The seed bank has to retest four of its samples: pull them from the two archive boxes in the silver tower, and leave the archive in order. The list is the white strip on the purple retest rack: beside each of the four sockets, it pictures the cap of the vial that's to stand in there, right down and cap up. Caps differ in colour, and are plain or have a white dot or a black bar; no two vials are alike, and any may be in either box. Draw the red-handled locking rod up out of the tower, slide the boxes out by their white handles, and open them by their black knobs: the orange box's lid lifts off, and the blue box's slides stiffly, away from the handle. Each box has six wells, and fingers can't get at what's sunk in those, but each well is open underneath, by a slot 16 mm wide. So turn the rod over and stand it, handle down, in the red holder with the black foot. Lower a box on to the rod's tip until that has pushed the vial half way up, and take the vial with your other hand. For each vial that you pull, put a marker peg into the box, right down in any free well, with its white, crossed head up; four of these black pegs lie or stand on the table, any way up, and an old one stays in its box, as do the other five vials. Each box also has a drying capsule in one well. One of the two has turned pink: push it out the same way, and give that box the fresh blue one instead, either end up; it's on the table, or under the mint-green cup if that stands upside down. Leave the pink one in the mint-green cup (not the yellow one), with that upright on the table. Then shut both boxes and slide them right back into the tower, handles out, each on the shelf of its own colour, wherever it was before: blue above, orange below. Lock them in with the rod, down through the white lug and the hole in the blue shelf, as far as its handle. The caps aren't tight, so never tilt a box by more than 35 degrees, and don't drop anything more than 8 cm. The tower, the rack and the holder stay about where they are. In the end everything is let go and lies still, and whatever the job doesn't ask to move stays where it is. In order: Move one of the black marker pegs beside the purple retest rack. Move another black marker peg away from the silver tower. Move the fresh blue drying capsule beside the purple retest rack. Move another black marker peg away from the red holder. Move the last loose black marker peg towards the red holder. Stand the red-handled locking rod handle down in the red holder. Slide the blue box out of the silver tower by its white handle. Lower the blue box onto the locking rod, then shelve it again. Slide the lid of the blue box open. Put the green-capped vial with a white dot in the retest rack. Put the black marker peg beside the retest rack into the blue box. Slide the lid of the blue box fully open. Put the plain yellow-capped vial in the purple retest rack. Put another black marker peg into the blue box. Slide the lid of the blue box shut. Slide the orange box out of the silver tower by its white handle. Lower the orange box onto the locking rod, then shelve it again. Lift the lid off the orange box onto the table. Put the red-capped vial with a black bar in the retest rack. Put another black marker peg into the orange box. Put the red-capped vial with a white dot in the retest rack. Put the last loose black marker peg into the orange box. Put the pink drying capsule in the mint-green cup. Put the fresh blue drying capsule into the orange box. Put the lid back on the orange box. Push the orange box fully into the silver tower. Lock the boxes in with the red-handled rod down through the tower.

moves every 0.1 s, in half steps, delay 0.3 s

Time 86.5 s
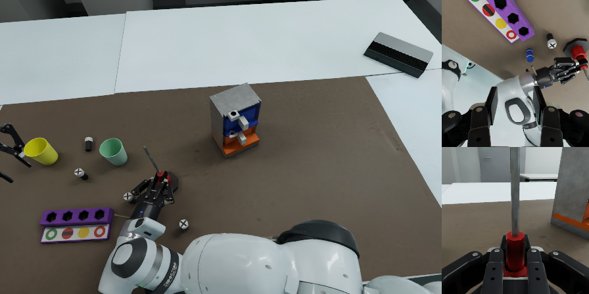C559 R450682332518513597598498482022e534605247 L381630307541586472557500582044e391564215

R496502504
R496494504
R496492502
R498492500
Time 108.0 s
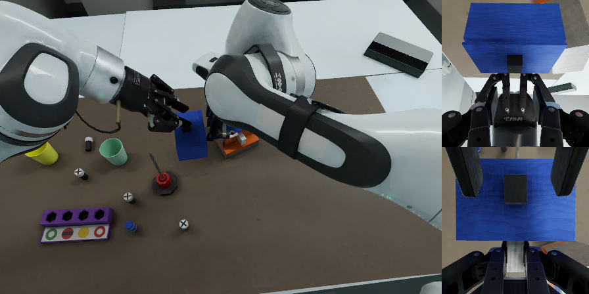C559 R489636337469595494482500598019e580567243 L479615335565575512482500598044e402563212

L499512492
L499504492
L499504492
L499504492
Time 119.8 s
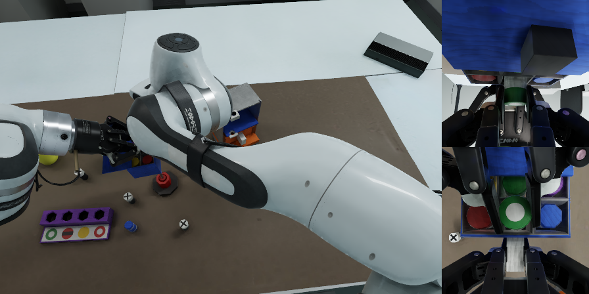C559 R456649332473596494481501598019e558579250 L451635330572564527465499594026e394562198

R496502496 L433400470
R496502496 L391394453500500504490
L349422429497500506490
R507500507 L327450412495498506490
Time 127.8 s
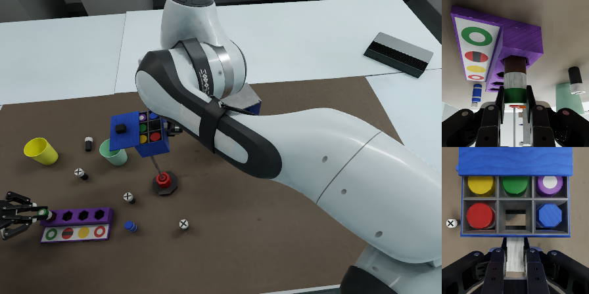C559 R463638341473596494481501598019e559582255 L366684299567570525465500594026e386564212

L498518500
L498514500
L498516500
L498518500
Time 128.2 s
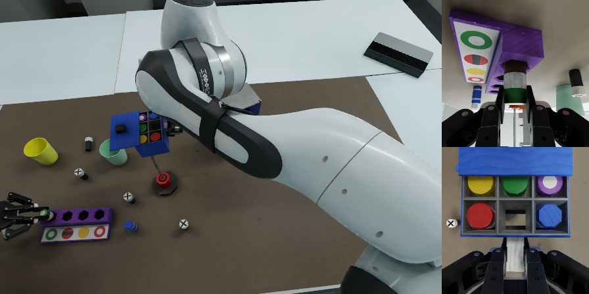C559 R463638341473596493481501598019e559582255 L366685299567569526465500594026e386564214

L498512500
L498510500
L498504500
hold
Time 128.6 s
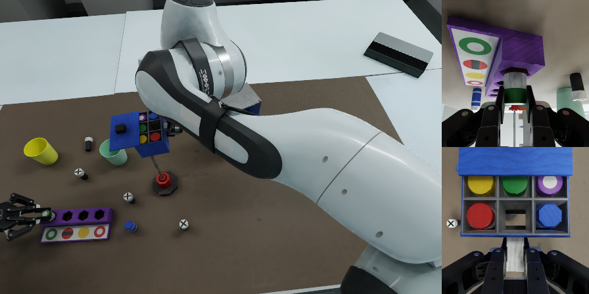C559 R463638341473596493481501598019e559582255 L366688299568569525465500594026e386564216

hold
hold
L498500500500502502514
L498500500500500502514
L498500500500500502514
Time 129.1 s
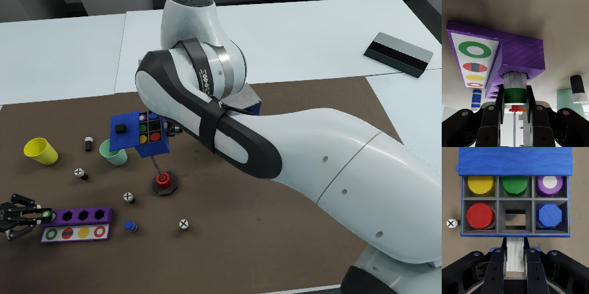C559 R463638341473596493481501598019e559582255 L366688299568569525465500594026e386565217

L500500500500500502508
hold
hold
L504476498
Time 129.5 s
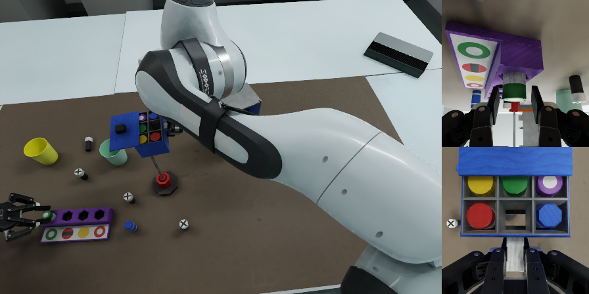C559 R463638341473596493481501598019e559582255 L366688299567570526465499594040e386565217

L506454499
L536442506500506498500
L567432512500512496500
L619440519501518494500
L654452526499524494500
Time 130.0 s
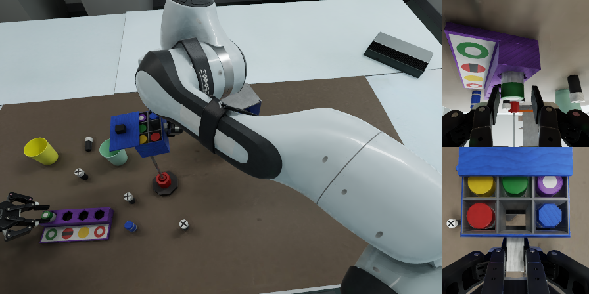C559 R463638341473596493481501598019e559582255 L365686300566570525465499594040e386564215

L678468524497528494505
L686478525499528494505
L684482529499526492505
L680482530501526492500
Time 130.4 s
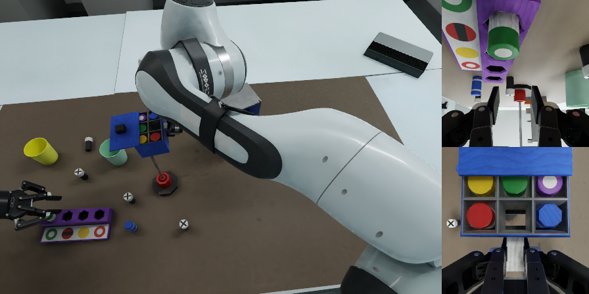C559 R463638341473596493481501598019e559582255 L384680305571568517477499597040e388563212

L668488529499524492500
L657494532499522494500
L606522528498514496500
L558548523496506500500
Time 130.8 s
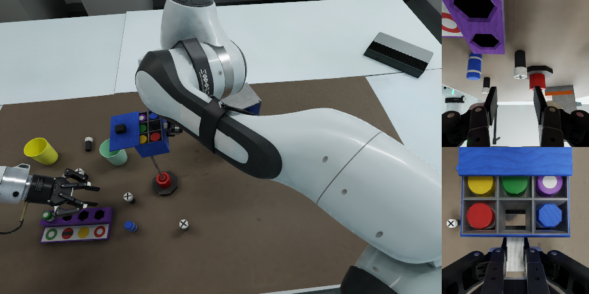C559 R463638341473596493481501598019e559582255 L412677310575566506494499600045e392563214

L521548514
L501534510
L499516508
L501502508
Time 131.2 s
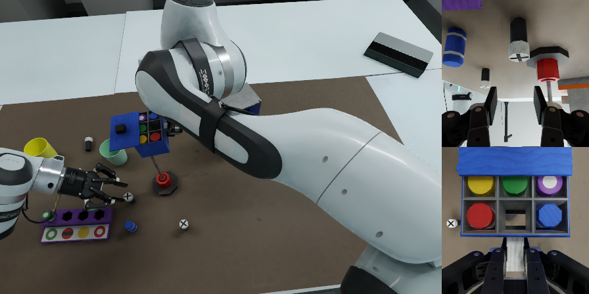C559 R463638341473596493481501598019e559582255 L425681313576565500500500600045e395564219

L501498508
L501498506
L502500504
hold
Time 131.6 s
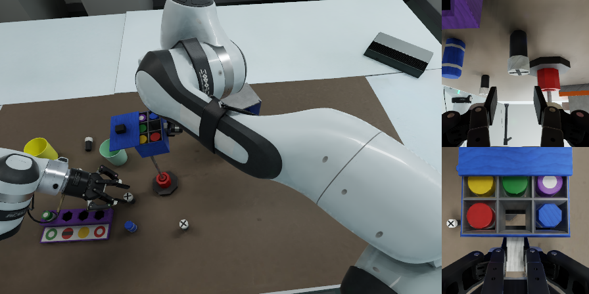C559 R463638341473596493481501598019e559582255 L425683313576565500500500600045e396565222

hold
hold
hold
hold
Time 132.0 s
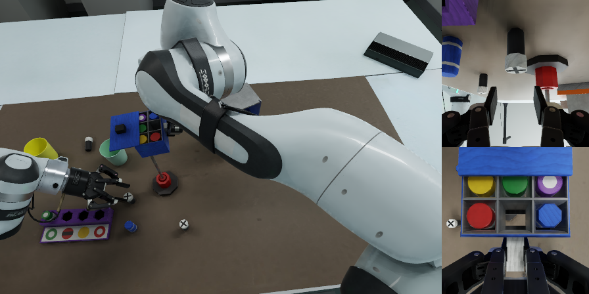C559 R463638341473596494481501598019e559582255 L425682314576565501499500600045e396565222

hold
hold
hold
L500516500
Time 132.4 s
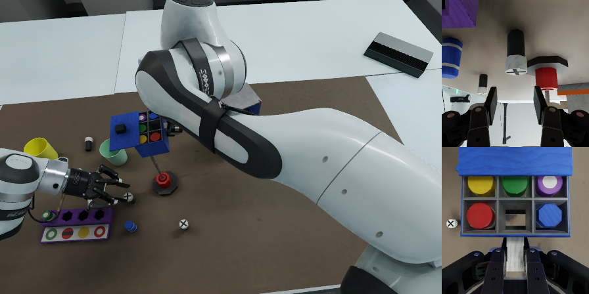C559 R463638341473596494481501598019e559582255 L425683314576565501499500600045e396565222

L500534500
L500552500
L500562500
L498548500
L498530502
L498510504
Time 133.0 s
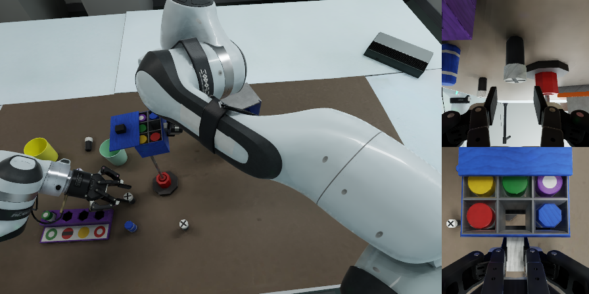C559 R463638341473596494481501598019e559582255 L426688314577564501499500600045e397566225

L498500504
L498496504
hold
hold
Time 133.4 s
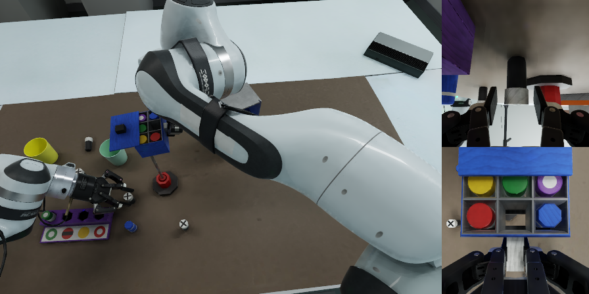C559 R463638341473596494481501598019e559582255 L425692314577564500500500600045e398567229

hold
L500498496500500500460
L500498496500500500460
L500498496500500500460
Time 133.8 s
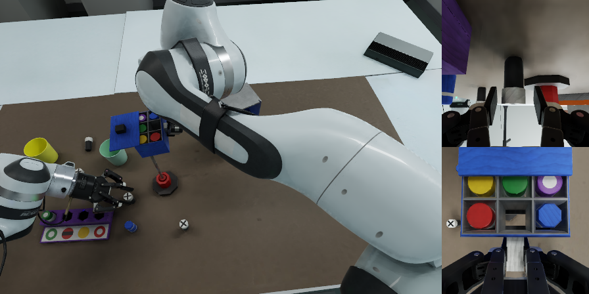C559 R463638341473596494481501598019e559582255 L425692314576565500500500600045e398567229

L500498496500500500472
L500498496500500500475
L500498496500500500475
L500498496500500500475
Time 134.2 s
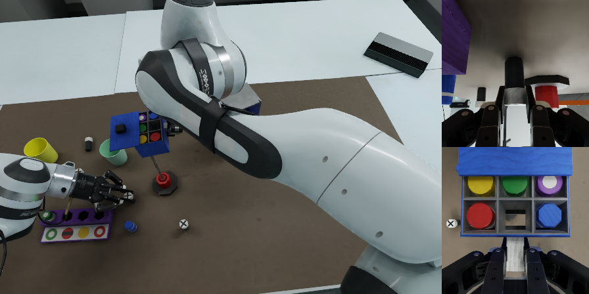C559 R463638341473596494481501598019e559582255 L425692314576565500500500600026e398567229

L500498496
L500498496
L500498496
L500498496
L500476496
L500456496
L501426494
L499404490
L500368480
L501342472498498500490
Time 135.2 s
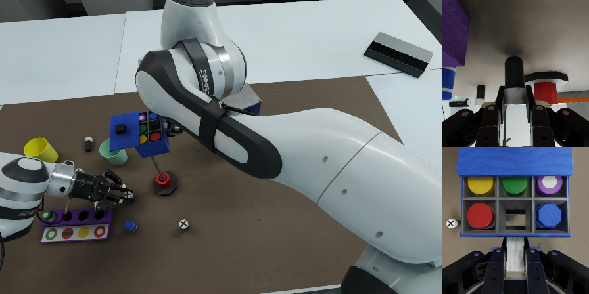C559 R463638341473596494481501598019e559582255 L425688315576565501499499600026e397566225

L500324466
L500316464
L499318460
L496322463496498500490
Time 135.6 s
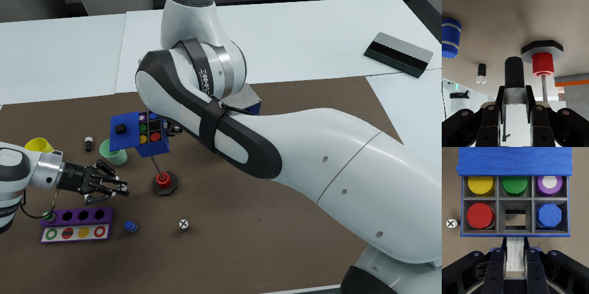C559 R463638341473596494481501598019e559582255 L426668314576565502499499600026e394563212

L496324467
L495328473
L500330480496496504490
L506332487496496504490
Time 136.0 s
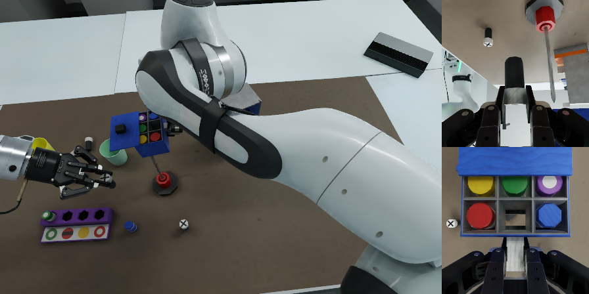C559 R463638341473596494481501598019e559582255 L426640309577563504497498600026e390563193

L539350508494488503490
L569368528493484505490
L597418565493480505490
L616456598494478501490
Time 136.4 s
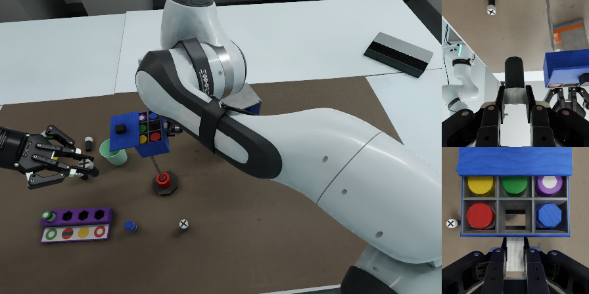C559 R463638341473596494481501598019e559582255 L428614307578563507494497600026e389564184

L618496628494480499490
L614526650492482497490
L599544658492486497490
L584550661492490497490
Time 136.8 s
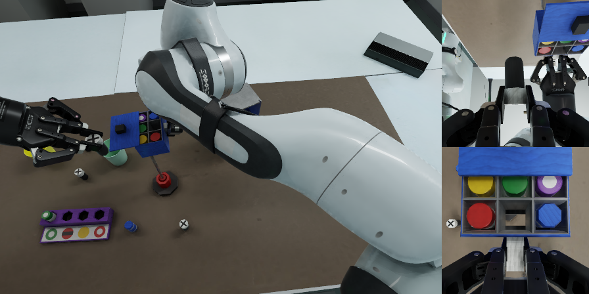C559 R463638341473596494481501598019e559582255 L443602315575564516482496598026e392564185

L558554623492494497490
L538552589492498497490
L522536555494500497490
L515518532
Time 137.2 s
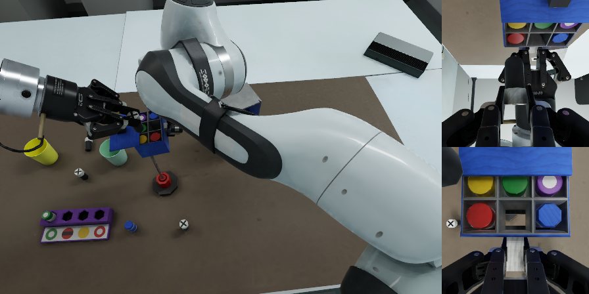C559 R463638341473596494481501598019e559582255 L455608333574564521476497597026e396562198

L512504521
L512502519
L512502519
L512504517
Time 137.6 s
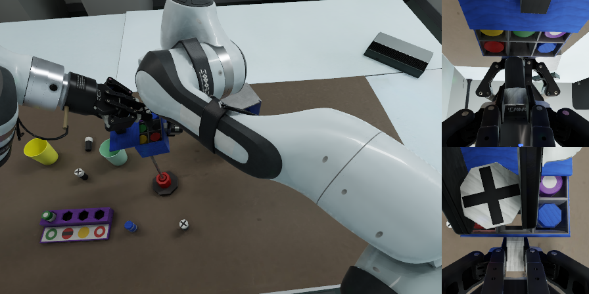C559 R463638341473596494481501598019e559582255 L457613337573565520475499597026e398562205

L512506517
L508508515
L505506513
L501504506
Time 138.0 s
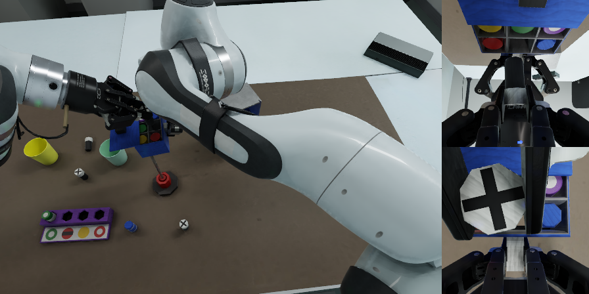C559 R463638341473596494481501598019e559582255 L458612338574564520475499597026e398562206

hold
L496496496
L497496494
L497496492
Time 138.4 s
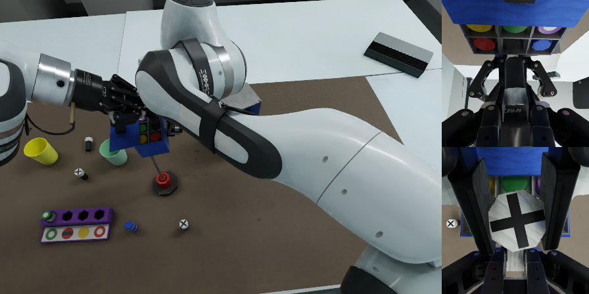C559 R463638341473596494481501598019e559582255 L459613341574564519475499597026e399562208

L499498492
L501498494
L501498494
L499498494
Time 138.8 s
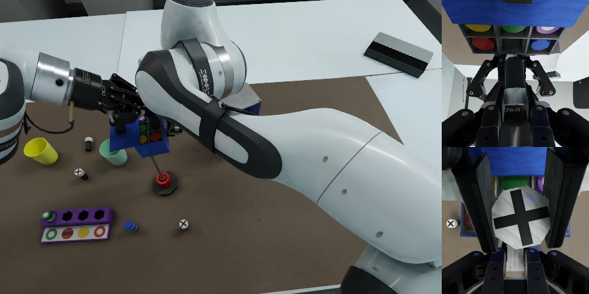C559 R463638341473596494481501598019e559582255 L458613340574564519476500597026e399562208

L499498494
L499498494
L499498494
L498498496
L498500496
L498502496
L498504496
L498504496
L498504498
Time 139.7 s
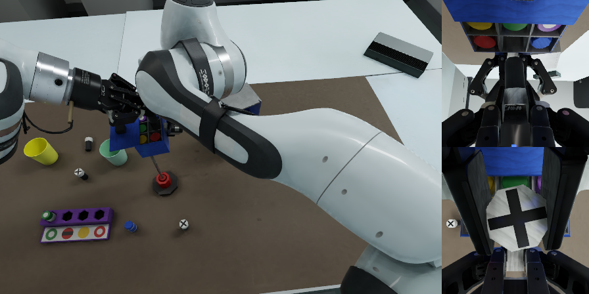C559 R463638341473596494481501598019e559582255 L458612340574564519476499597026e399562208

hold
hold
hold
hold
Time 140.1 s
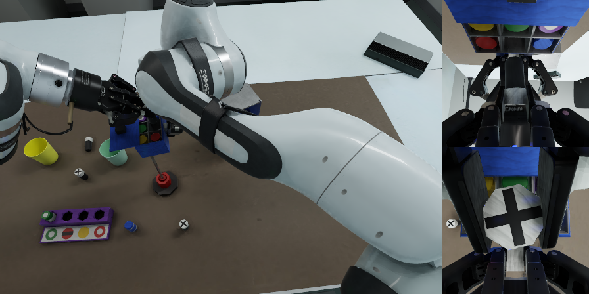C559 R463638341473596494481501598019e559582255 L458613340574564519476500597026e398562208

L500508502
L500516502
L500522502
L500524502
L501524506
L501524506
L501530508
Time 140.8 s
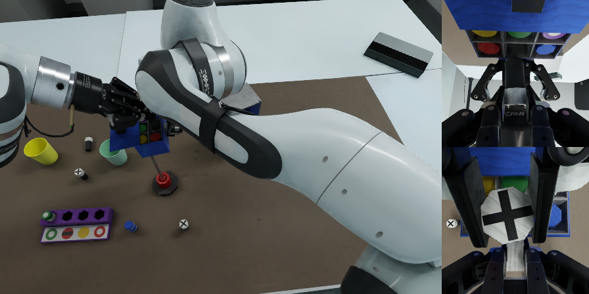C559 R463638341473596494481501598019e559582255 L458615339574565518476501597026e398562208

L501536508
L503534508
L503532506
L505526507
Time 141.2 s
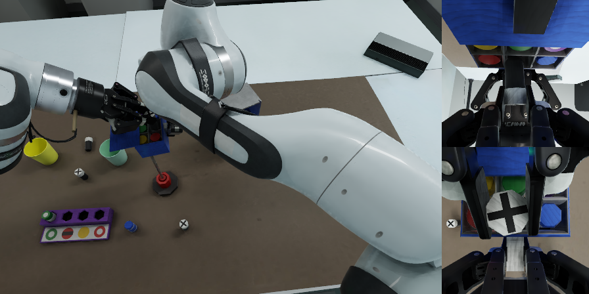C559 R463638341473596493481501598019e559582255 L458619339574564518476500597026e398562208

L505520507
R502498502 L507516507500500500514
R502498502 L507514507500500502514
R502498502 L507512507500500502514
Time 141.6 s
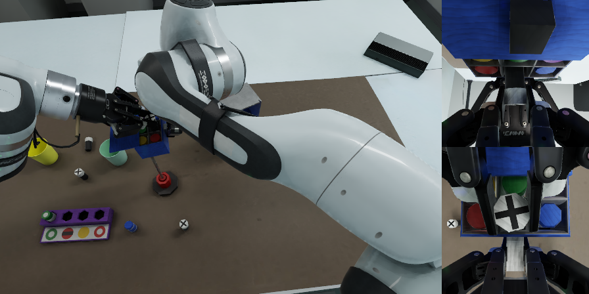C559 R462638341473596493481502598019e559582255 L457622339574564519475500597026e398562208

L507512509500500502508
L507508509
R497500494 L507506511
R497500494 L505488511
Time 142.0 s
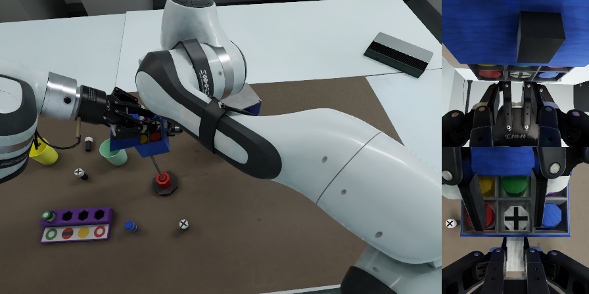C559 R463638342473596494481501598019e559582255 L457623338574564519475500597040e398562208

R497500494 L503472510
R498500496 L491466495498510514500
L480464480497520526500
R500508498497500506490 L467478458493532542506
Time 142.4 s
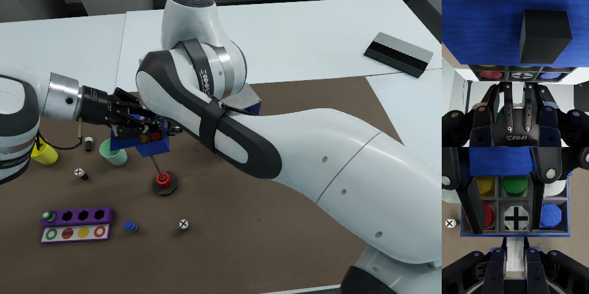C559 R463638342473596494481501598019e559582255 L458622339574564519476499597040e399562208

R500518496495500511490 L456490447490538551506
R500528496494502513490 L459504455491530545505
R501536494492500515490 L465516470492520535500
R501540492492500513490 L475518487494510521500
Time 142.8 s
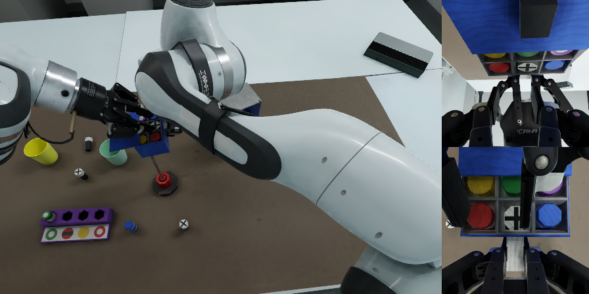C559 R462638342473596494481501598019e559581255 L456619333565575509491497599046e399562208

R501542490493498511490 L480516498494504513500
R501540490495498509490 L484508502495502509500
R505548491495498506490 L483506504495500507500
R507546493496498504490 L485502504495500507500
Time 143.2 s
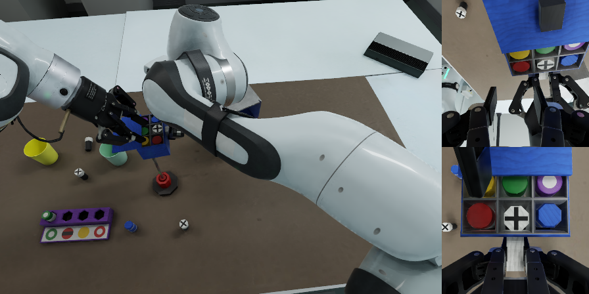C559 R462643342469595494483501598019e560581254 L453621329556583503500497600046e399562208

R507542493496498504490 L485502504495500507500
R507534495496498504490 L487500505495500506500
R507528495496498504490 L493500505
R507524495496498504490 L497500506
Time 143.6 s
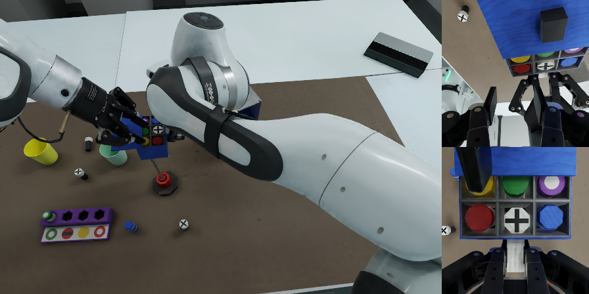C559 R462646342467594494483501598019e561580254 L452621328554584501501498600046e399562209

R505522494496498504490
R506520497
R506518499
R504514498
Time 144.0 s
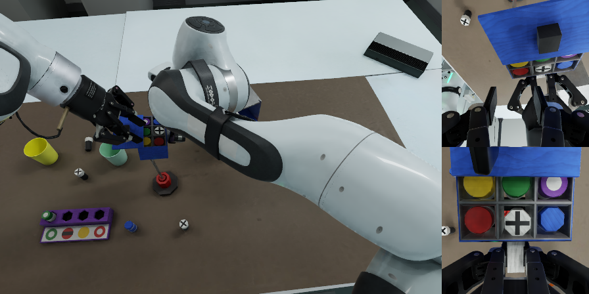C559 R462647341466594493482501598019e561579254 L451621329553585500500499600046e400562210

R500510498
R498508500
R500504500
hold
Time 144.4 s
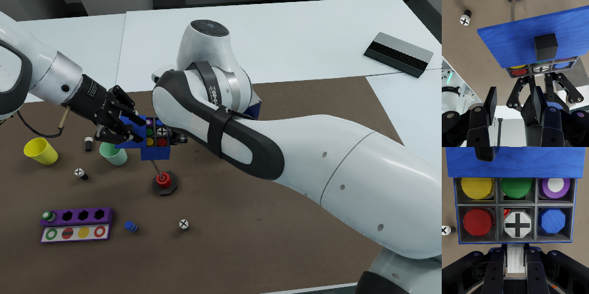C559 R463649341466594492482502598019e562579254 L451621330553585500500500600046e400562210

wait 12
L498478498
L496456500500498500500
R498490502 L474434519499486506500
R498482502 L449420541499474510500
R498470502 L440426550499470512500
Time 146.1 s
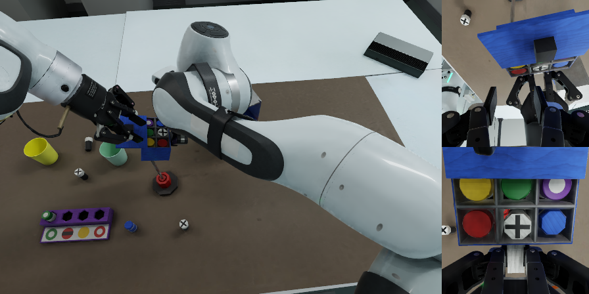C559 R463649341466594492482502598019e562579254 L451620329553585500500500600046e400562210

R498460502 L444440550499472512500
R498448502 L463466538497482508500
R498436502 L483488528498490504500
R500426504 L495504524
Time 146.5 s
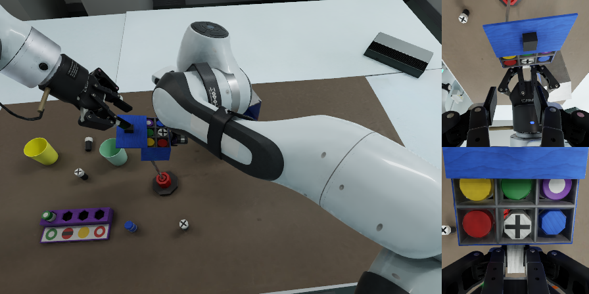C559 R463649341466594491482502598019e562579254 L444608333548587507487499599046e399562210

R499420506 L500510522
R501432506 L500510522
R502446504 L500510520
R502460504 L500508520
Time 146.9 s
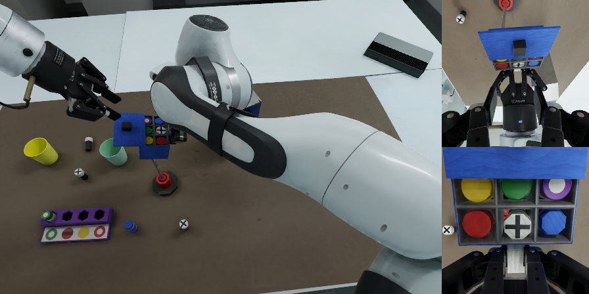C559 R462644340465593491480503598019e562579254 L442606334547588509483499599046e399562210

R502466502 L502504514
R502468502 L503500508
R502468502 L502498502
R502470504 L502496496
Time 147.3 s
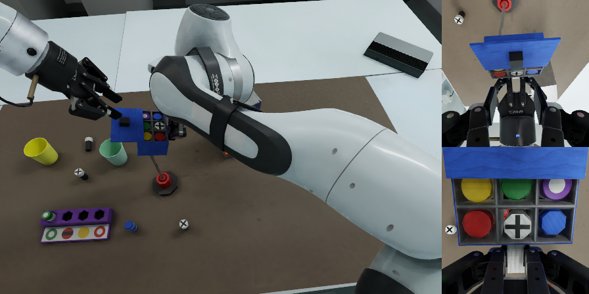C559 R462642341465593491480502598019e562579254 L441607337546588509482500598046e400563212

R502480502 L501496494
R502490502 L501498494
L501500494
L500500496
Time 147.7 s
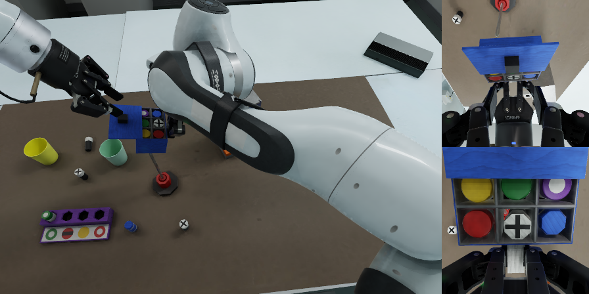C559 R462638341466594491481502598019e562579254 L442607338546588509482500598046e400563213

R500504498 L500500496
L498500496
L498500496
L498500496
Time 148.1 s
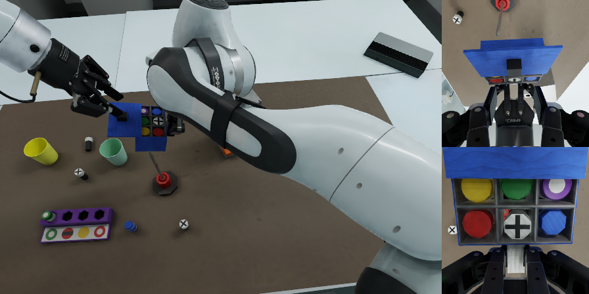C559 R462637341466594492482502598019e562579254 L442607338546588508483500598046e400563213

L500500496
L500500496
L500500496
L500500496
L500500496
L500500496
L498500496
L498500496
L498502496
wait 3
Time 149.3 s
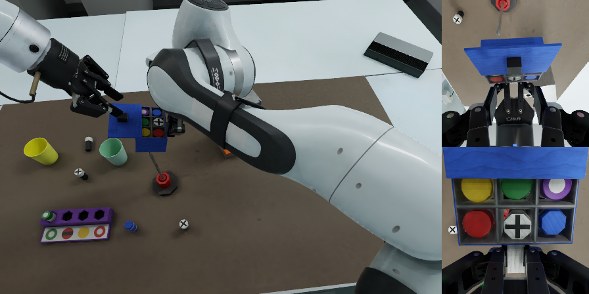C559 R463638341466594491482502598019e562579254 L442607337546588508483500598046e400563213

hold
hold
hold
L502516502496500502500
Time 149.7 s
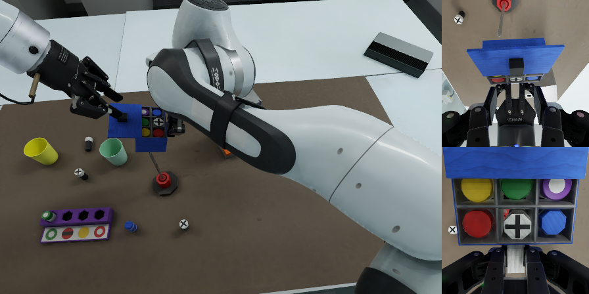C559 R463638341466594491482502598019e562579254 L442607337546588508483500598046e400563213

L502534502493500505500
L504548502489498507500
L507556505487498507500
L511544509491500505500
L511528513494500503500
L510516517
L508508517
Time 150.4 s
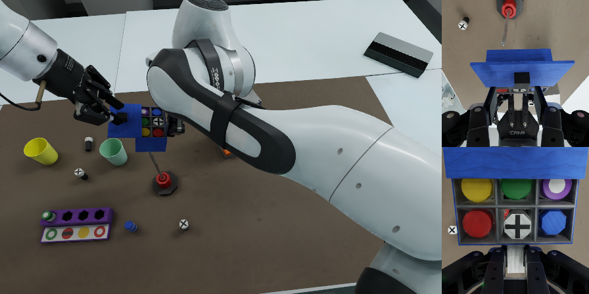C559 R462638341466594492482502598019e562579254 L441613335544590504482504598046e400563213

L508506517
L508506517
L508504517
L504502517
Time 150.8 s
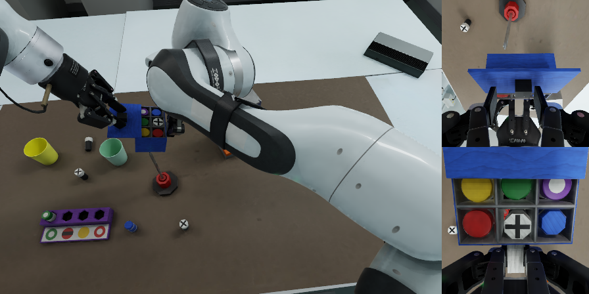C559 R462638341466594492482502598019e562579254 L441615335543590503482505598046e400563214

L502498514502500500460
L499496510502500500460
L498496504502500500460
L496496500500500500472
